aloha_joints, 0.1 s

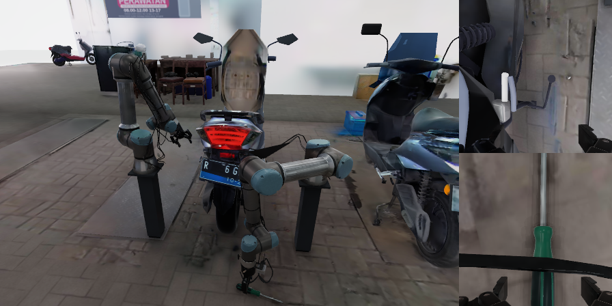R joints 211 -3 101 -187 -90 45, -360 -159 47, 0 0 -100, -97 23 0, 87. L joints 55 -85 153 -178 -102 -38, 346 342 531, 16 -37 -92, 0 93 -37, 88. Camera -1287 -178 1261, 90 11 -43, 12 -99 0
[0.967, -1.490, 2.667, -3.105, -1.788, -0.671, 1.00, 3.691, -0.057, 1.759, -3.268, -1.575, 0.783, 0.99]

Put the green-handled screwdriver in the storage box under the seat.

[0.967, -1.490, 2.667, -3.105, -1.788, -0.671, 1.00, 3.691, -0.057, 1.758, -3.267, -1.576, 0.783, 0.95]
